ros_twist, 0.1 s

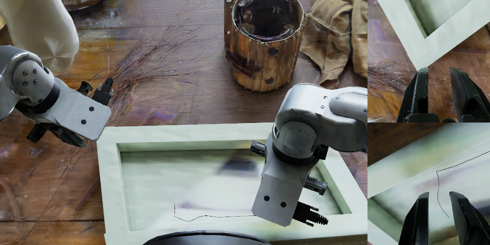R 221 -82 89, -17 5 -98, 35 94 -1, 21. L 301 195 107, -2 -26 -97, -89 45 -10, 21. Camera -3 -1 712, 47 8 -88, 4 -100 -6

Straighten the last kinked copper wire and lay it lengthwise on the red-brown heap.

right_twist: {linear: {x: 0.000, y: 0.000, z: 0.000}, angular: {x: 0.00, y: 0.00, z: 0.00}}
right_gripper: {position: 0.022}
left_twist: {linear: {x: -0.053, y: -0.086, z: -0.002}, angular: {x: -0.02, y: 0.09, z: -0.65}}
left_gripper: {position: 0.022}
